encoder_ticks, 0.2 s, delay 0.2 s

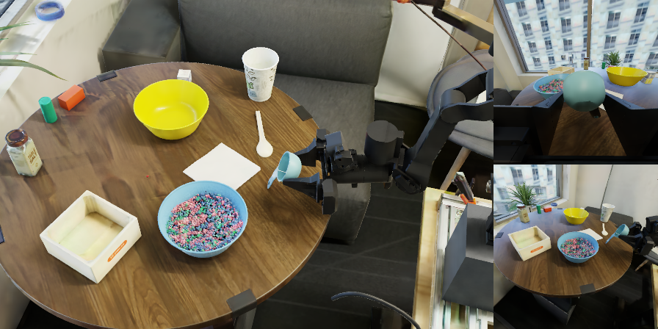R joints 0 111 29 78 -15 3, 441 48 109, 96 27 -7, 26 -96 -7, 54. Camera 319 749 928, 19 -64 -75, -96 -28 0
2052,3312,2377,2936,1877,2082,54

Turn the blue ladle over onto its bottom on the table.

2049,3348,2378,2972,1867,2081,48
